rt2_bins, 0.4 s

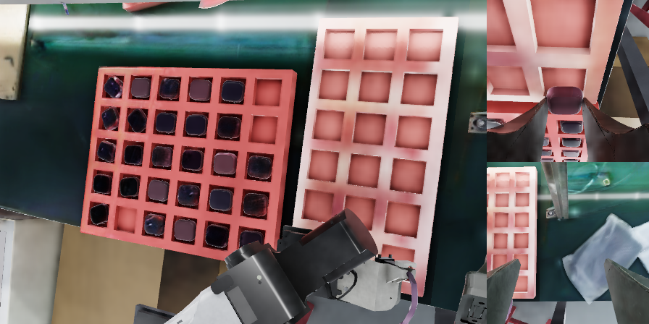R 269 -252 307, 82 -1 -57, -2 -100 -1, 87. L 205 9 51, 3 -4 -100, -100 -1 -3, 35. Camera 319 -169 723, 1 40 -92, 12 -91 -40

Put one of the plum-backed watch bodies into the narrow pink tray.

0 128 128 128 128 128 128 0 128 128 127 128 127 128 186
